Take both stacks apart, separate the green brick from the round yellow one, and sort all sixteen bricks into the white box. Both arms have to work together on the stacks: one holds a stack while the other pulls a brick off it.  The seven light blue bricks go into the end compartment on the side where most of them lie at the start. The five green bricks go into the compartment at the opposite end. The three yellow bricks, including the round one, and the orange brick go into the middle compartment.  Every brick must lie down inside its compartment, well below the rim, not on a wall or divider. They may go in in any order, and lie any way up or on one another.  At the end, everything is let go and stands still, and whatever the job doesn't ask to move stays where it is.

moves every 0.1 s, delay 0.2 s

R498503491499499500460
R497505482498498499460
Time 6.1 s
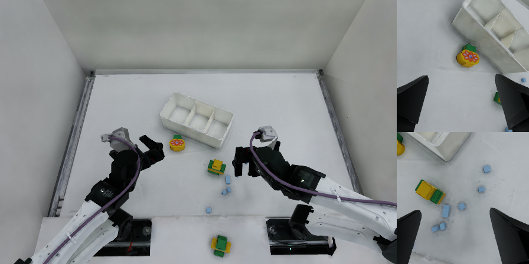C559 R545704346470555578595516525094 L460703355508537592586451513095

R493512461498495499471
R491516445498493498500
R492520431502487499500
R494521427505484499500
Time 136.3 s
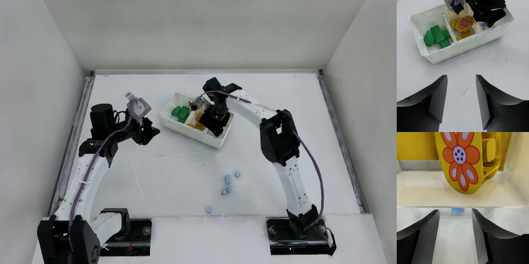C559 R524736393476597509542502591044 L466689371569537562567500425041

R499428494
R501427482
R501455451496498497500
R498482424494497496500
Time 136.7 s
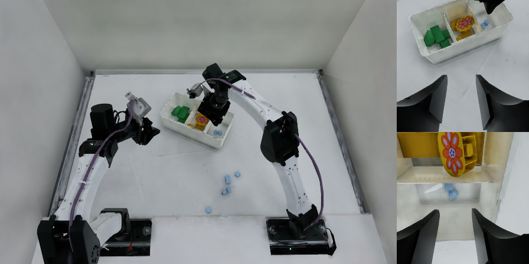C559 R522717397472595514542499591044 L466689371569537562567500425041

R494503404493495496500
R484494409501494502500
R477489424509494509500
R478495430510494510500
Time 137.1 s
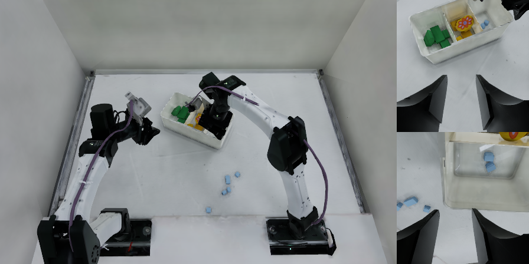C559 R524714369481598500534507594044 L466689371569537562567500425041

R479505431508493510500
R478512431507491510500
R478516430506490510500
R478517430505489511500
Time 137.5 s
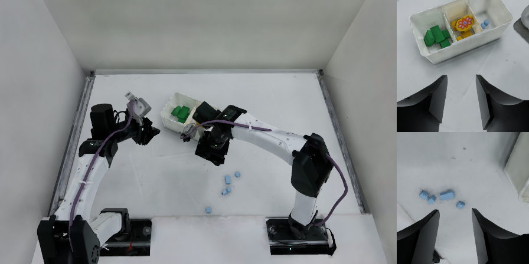C559 R520716347476597502524504597044 L466689371569537562567500425041

R477516430505489512500
R477517431504489512500
R480523447503493511500
R482529464503496510500
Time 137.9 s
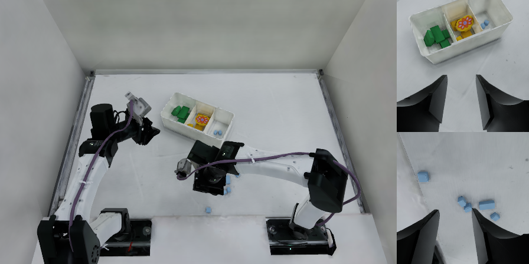C559 R517723323472596498506503600044 L466689371569537562567500425041

R486527486503501509500
R487523497502503508500
R487520501502504507500
R489521501502503506500
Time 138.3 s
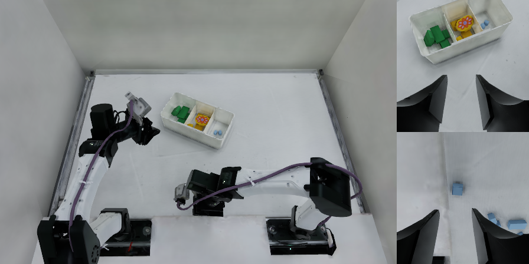C559 R515732311469595497497503600044 L466689371569537562567500425041

R493522500501503504500
R495521499501502503500
R494514499501502503500
R495509499501502504500
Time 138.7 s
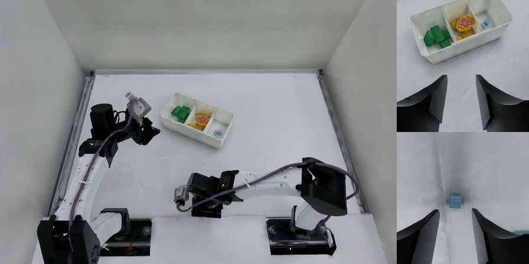C559 R514739311467594498499502600044 L466689371569537562567500425041

R496504499501502504500
R497502499501502503500
R498501499501502502500
R498501499
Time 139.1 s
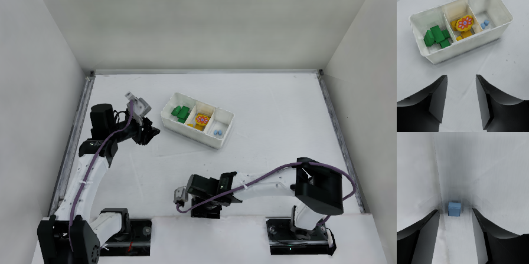C559 R513741311466594498499502600044 L466689371569537562567500425041

R498501499
hold
hold
hold
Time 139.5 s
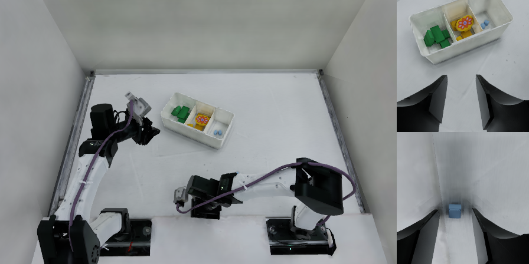C559 R513741311465593499500501600044 L466689371569537562567500425041

hold
hold
R501499499500499500460
R501499499500500500460
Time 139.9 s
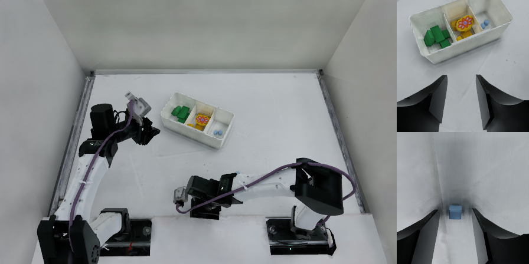C559 R512741311464593499501501600044 L466689371569537562567500425041

R501499500500500500468
R501499501500500500487
R501499501500500500487
R501499501500500500487
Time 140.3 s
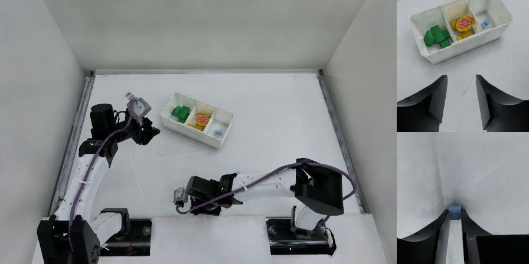C559 R512741310464593499500501600014 L466689371569537562567500425041

R501490501
R501480501
R506463513500502499490
R509449526501504500490
R514443548501507499490
R524445564501509498490
R532453571500509495490
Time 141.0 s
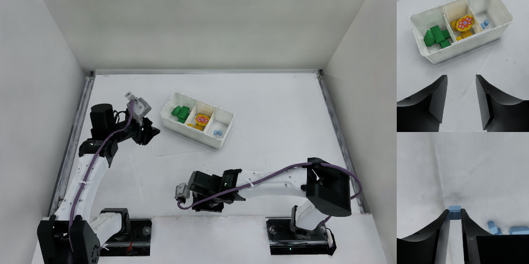C559 R514731316463593502505500600015 L466689371569537562567500425041

R536459570498508494490
R530463569497506494490
R524468571496506494490
R515480575494506494490
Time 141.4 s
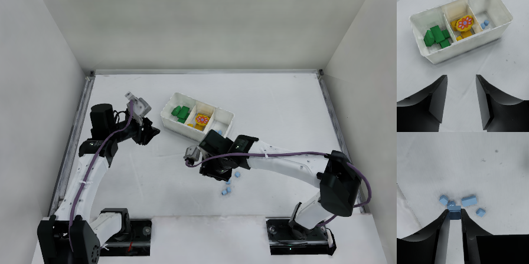C559 R523716341465593511522497598015 L466689371569537562567500425041

R509489576493506494490
R501497577493507495490
R494501577494507496490
R491508572494507497490
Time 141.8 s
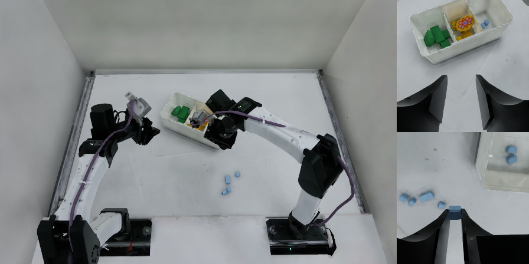C559 R526710368471595513534497594015 L466689371569537562567500425041

R491514567494507497490
R498530540494504497490
R504544515493502497490
R509554494493500497490
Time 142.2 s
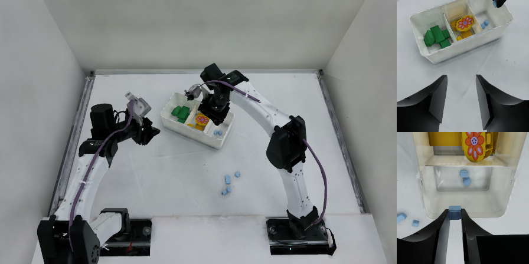C559 R521712390473595515541497591015 L466689371569537562567500425041

R504554497497499500490
R498540506502499503490
R494527512506499505490
R492509515507499506490
